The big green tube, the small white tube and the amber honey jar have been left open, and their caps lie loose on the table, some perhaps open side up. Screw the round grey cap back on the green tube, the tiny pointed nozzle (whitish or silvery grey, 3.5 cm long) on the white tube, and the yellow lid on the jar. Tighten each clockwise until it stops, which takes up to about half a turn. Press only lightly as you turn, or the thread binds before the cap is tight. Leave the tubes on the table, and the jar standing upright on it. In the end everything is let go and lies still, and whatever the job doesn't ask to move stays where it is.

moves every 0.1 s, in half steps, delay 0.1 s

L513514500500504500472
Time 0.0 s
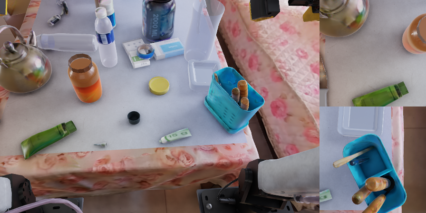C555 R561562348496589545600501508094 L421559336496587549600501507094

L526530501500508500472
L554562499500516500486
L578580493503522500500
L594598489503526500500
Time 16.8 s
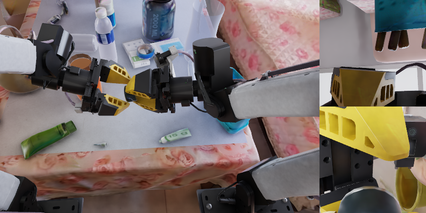C555 R487602329403524506525596514039 L488604330595531500503489599059

R502514513495510494490 L491482494505504494500
R501510512496508495490 L476480495504502495500
R500506507498506497490 L452476504516506498517
R500504503 L436470518536510501517
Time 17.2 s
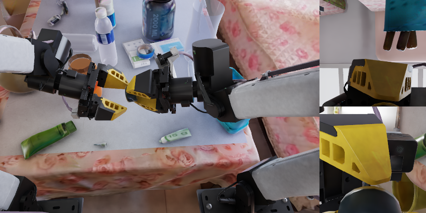C555 R488603330404527509528595512039 L485604326595531497504498600063

R500504503 L435484524566522508508
L441498522592532515500
L447514516603542523500
L446524508600544529500
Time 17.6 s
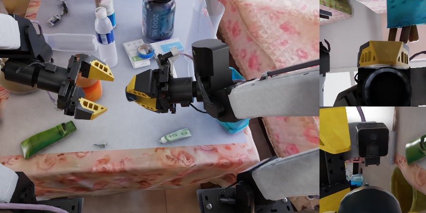C555 R488604331404528510529595511039 L476602327594534495512481597075

L445528507597546532500
L444528502592546535500
L443524501591546537500
L441520502591546537500
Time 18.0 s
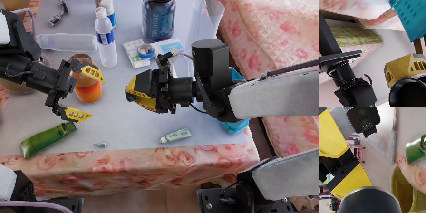C555 R488604331404528510529595511039 L468607327587548494535446577075

L441520502592546535500
L440522498589544538500
L443526491582548538500
L442524489576550538500
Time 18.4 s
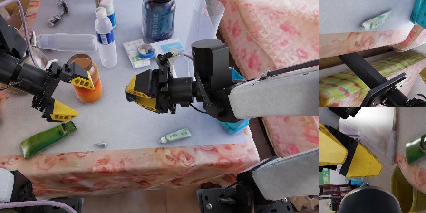C555 R488604331404528510529595511039 L460610327578562502557428539075

L441526492569558538500
L440528490563566540500
L440528490560572542500
L437526493557576545500
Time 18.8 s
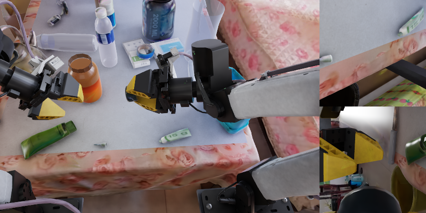C555 R488604331404528510529595511039 L452614326568573504573432499075

L435526494554576544500
L432524496554578544500
L432522496552578546500
L430522498554578547500
